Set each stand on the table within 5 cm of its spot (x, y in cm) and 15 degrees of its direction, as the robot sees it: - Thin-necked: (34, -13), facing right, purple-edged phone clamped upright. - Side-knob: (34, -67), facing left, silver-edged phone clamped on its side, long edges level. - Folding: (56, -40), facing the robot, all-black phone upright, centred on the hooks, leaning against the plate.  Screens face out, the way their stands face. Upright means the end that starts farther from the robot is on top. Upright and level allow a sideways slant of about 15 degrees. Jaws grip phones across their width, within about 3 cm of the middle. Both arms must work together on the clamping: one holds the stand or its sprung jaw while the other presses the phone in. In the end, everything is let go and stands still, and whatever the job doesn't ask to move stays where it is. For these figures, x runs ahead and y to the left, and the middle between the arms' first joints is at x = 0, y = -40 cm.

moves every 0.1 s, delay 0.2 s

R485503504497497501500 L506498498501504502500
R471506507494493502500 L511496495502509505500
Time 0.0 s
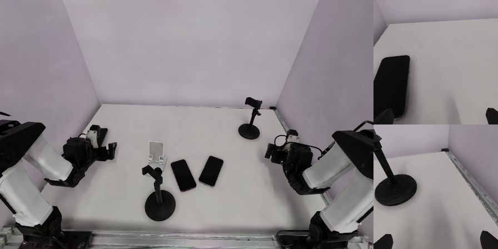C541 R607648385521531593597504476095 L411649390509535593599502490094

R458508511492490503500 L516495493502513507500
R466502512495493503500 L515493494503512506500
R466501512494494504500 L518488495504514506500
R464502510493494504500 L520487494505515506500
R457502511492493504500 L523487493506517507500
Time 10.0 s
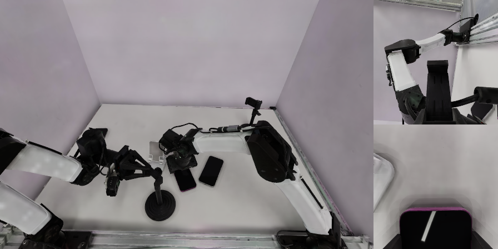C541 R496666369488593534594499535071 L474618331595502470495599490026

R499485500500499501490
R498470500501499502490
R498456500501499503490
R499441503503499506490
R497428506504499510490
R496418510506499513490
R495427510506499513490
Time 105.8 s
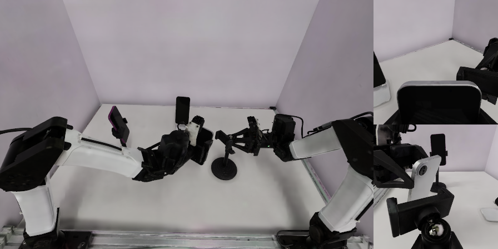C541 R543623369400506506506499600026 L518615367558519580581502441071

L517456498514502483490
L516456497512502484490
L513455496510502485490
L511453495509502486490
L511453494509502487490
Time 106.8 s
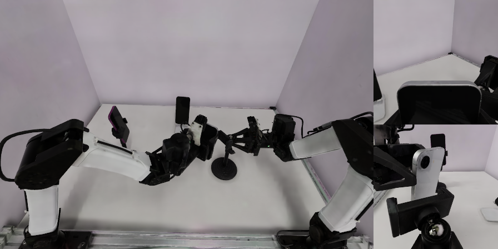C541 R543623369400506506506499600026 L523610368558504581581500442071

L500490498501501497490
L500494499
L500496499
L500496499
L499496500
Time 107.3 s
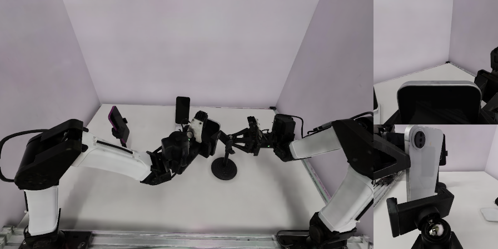C541 R543623369400506506506499600026 L524605368559498581581498441071

L499496500
L499497500
L499497500
L499497500
L499498500
L500499500
hold
L501502500
L501502500
L500503500
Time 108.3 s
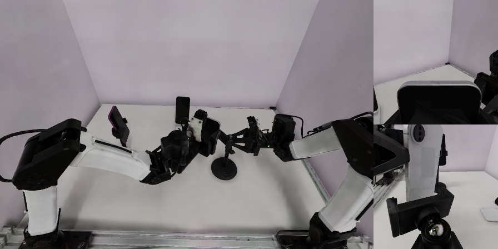C541 R543623369400506506506500600026 L523604368559497581581497441071

L506503501500502500490
L511503502
L510503502
L513507503499503500490
L513517503498503502490
L515520504498503503490
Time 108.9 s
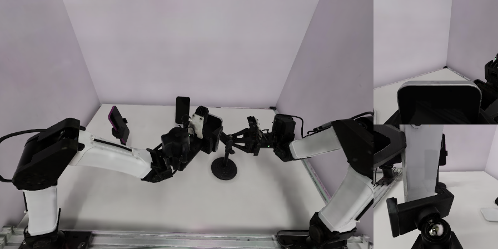C541 R543623369400506506506500600026 L525599368560495580580495440071

L513523504498502504490
L513526504497502505490
L512526504497502505490
L514525505497503504490
L514525504498503504490
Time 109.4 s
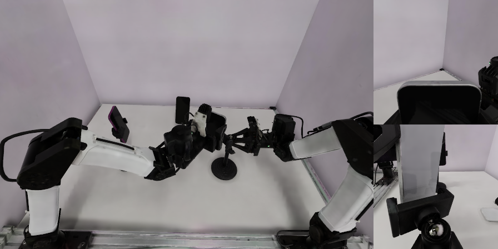C541 R543623369400506506506500600026 L528598368562494578578494438071

L511525504498502504490
L508526503498501505490
L506525503498500505490
L506523503498500504490
L505523503498500504490
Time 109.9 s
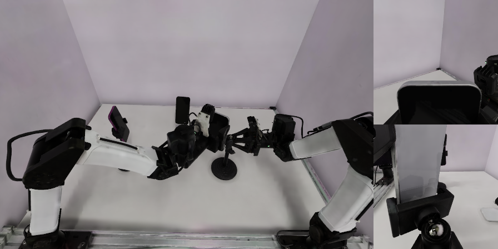C541 R543623369400506506506500600026 L531599368564494577576493436071

L504521503498500504490
L502514502
L500505501
hold
hold
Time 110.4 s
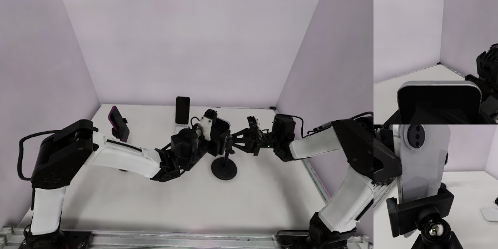C541 R543623369400506506506500600026 L532605368564498576576495436071

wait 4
L502499496500501499490
L504499492500502499490
L506499489500503499490
L507498487500503499490
L507498488500503499490
L508498486500503499490
L509498484500504499490
L510497482500504499490
L511497482500504499490
L510497482500504499490
L510497482500504499490
L511497482500504499490
L510497482500504499490
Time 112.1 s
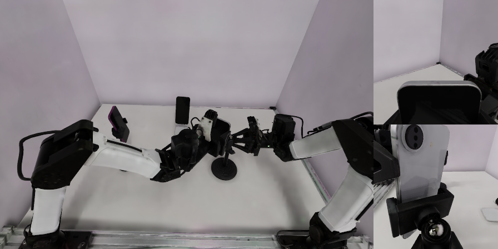C541 R543623368400506506506500600026 L533605368564498576576495436071

L511497483500504499490
L510497484500505499490
R500500502 L510497486500505499490
R500500503 L509497488500505499490
R500500504 L509497489500505499490
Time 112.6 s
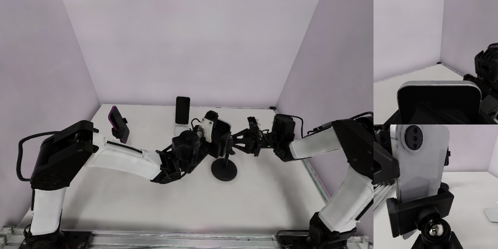C541 R543623367400505504504500600026 L533605366564498577577495436071

R500500504 L508497490500505499490
R500500504 L508497490500505499490
R500500504 L508497490500505499490
R500500504 L508497490500505499490
R500500504 L507497491500505499490
R500500505 L507498492500504499490
R500500505501503500490 L506498493500504499490
R500500505501503500490 L506498493500504499490
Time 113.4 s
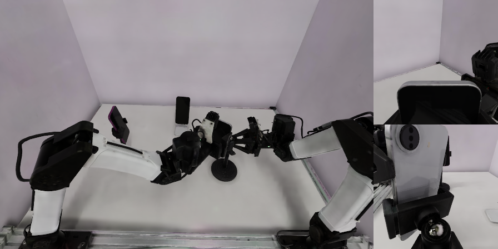C541 R543622367400505503503501600026 L533605365564499577577495436071

R500500505501503500490 L506498493500504499490
R500500505501503500490 L506498493500504499490
R500500505501503500490 L506498493500504499490
R500500505501503500490 L506498493500504499490
R500500506501503500490 L505498494500504499490
R500500507502504499490 L505498495500504499490
R500500507502504499490 L505498495500504499490
R501500507502503499490 L504498495500504499490
R501500507502503499490 L504498496500503499490
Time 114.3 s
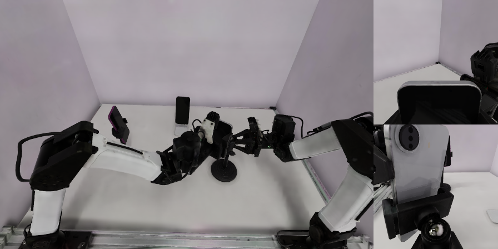C541 R543622366400505502502501600026 L534605365564499577576495436071

R501500507502503499490 L503498496
R501500507502503499490 L502498497
R501500507502503499490 L502499498
R501500506502503499490
R501500507502503499490
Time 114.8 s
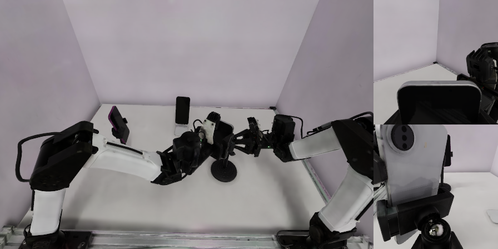C541 R543622366400505502502501600026 L535604364566499575575494434071

R501500507502503499490
R501500506502503499490
R501500506502503499490 L501498498
R501500506502503499490 L502498495
R501500506502503499490 L504498493
R501500506501503499490 L503498495
R500500506501503499490 L501498498
R500500506501503499490 L498499502
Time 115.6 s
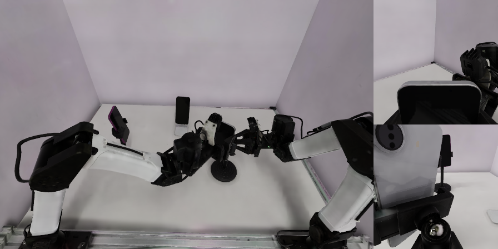C541 R543622366400505502502501600026 L536604361568498573573494432071

R501500506501503499490 L497499504
R501500506501503499490 L497499504
R501500506501503499490 L497499504
R500500505501503499490 L497499504
R500500505501503499490 L497499503
R500500506501503499490 L497499503
R501500506501503500490 L497499503
R501500505501503500490 L497500503
R501500504 L498499502
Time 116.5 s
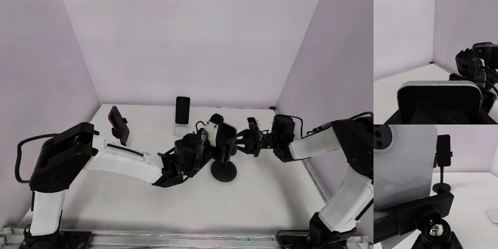C541 R543622366400505503503501600026 L537604361568498574573494432071

R500500503
R501500502
R501500502
hold
hold
